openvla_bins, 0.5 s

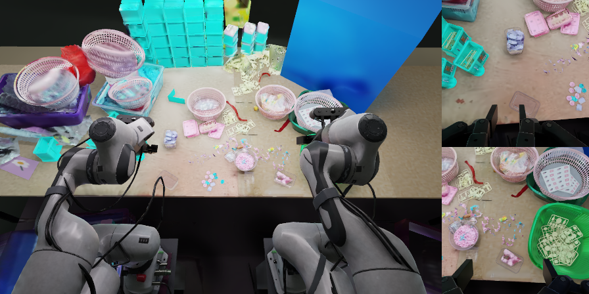R 339 -18 908, -3 7 100, 100 -2 3, 88. L -294 14 955, 1 16 99, 100 9 -3, 31. Camera 1146, 0 -52 -85

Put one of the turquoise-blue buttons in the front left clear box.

128 128 128 128 128 128 255 168 143 154 116 133 139 89
